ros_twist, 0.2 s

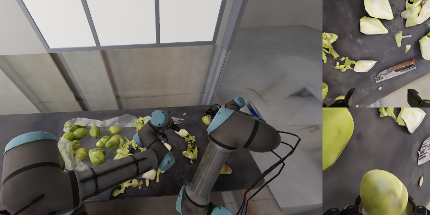R 681 -487 71, 31 40 -86, 48 72 51, 71. L 511 -146 243, 50 -26 -83, 62 77 13, 87. Camera -44 -50 974, 70 -5 -71, -8 -100 -1

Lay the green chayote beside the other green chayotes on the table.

right_twist: {linear: {x: -0.003, y: 0.002, z: -0.038}, angular: {x: 0.00, y: 0.00, z: 0.00}}
right_gripper: {position: 0.031}
left_twist: {linear: {x: 0.000, y: 0.000, z: 0.000}, angular: {x: 0.00, y: 0.00, z: 0.00}}
left_gripper: {position: 0.088}
